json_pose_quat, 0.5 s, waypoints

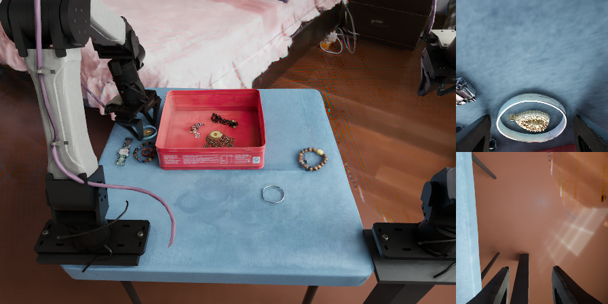R 243 -345 193, 32 0 -95, -1 -100 0, 32. L 332 285 16, -5 -13 -99, 94 -34 0, 62. Camera -314 47 557, 72 3 -70, 2 -100 -1
{"right": {"position": [0.243, -0.345, 0.193], "rotation": [0.001, -0.987, 0.003, -0.164], "gripper": 0.032}, "left": {"position": [0.332, 0.285, 0.016], "rotation": [0.039, 0.818, 0.572, -0.055], "gripper": 0.062}}

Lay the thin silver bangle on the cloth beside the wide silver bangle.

{"right": {"position": [0.243, -0.346, 0.193], "rotation": [-0.001, -0.987, 0.002, -0.163], "gripper": 0.033}, "left": {"position": [0.306, 0.290, 0.043], "rotation": [0.028, 0.783, 0.621, -0.034], "gripper": 0.060}}
